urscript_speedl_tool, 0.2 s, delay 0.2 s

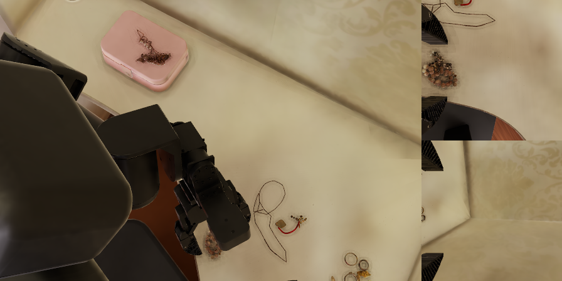R 166 759 56, 66 28 70, 73 -2 -68, 105. L 13 929 187, 17 93 -32, -88 0 -47, 75. Camera 954, 0 93 37, 100 0 0

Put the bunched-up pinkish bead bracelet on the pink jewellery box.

speedl(in_tool([0.000, 0.000, 0.000, 0.00, 0.00, 0.00]), a=5) # right
rq_move(0) # right
speedl(in_tool([-0.003, -0.002, 0.008, 0.00, 0.00, 0.00]), a=5) # left
rq_move(72) # left
